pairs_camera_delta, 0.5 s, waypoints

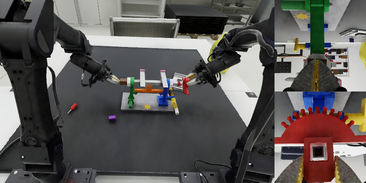R 225 -47 638, -79 45 41, -1 67 -75, 28. L -93 -47 644, 80 46 39, 1 -66 76, 0. Camera 522, 4 -76 -65

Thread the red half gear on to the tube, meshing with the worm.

R: position x=-6 y=+2 z=+3 rotation rx=+1.2 ry=-0.3 rz=+0.4 grip=-28 | L: position x=+0 y=+0 z=+0
